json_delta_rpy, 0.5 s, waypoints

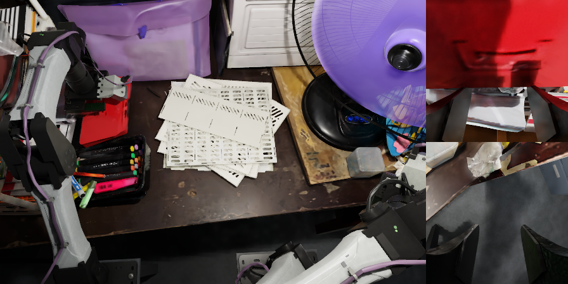R 101 -470 194, 35 -65 -68, -54 -73 42, 54. L 463 289 87, 0 2 -100, -100 -1 0, 70. Camera 29 -64 821, 37 -2 -93, -5 -100 0

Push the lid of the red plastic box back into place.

{"right": {"rotation": {"roll": 0.0, "pitch": -0.1, "yaw": 0.0}, "grip": 0.63}, "left": {"position": {"x": -2.0, "y": 0.1, "z": -3.7}, "rotation": {"roll": -0.3, "pitch": 0.5, "yaw": 0.4}, "grip": 0.81}}
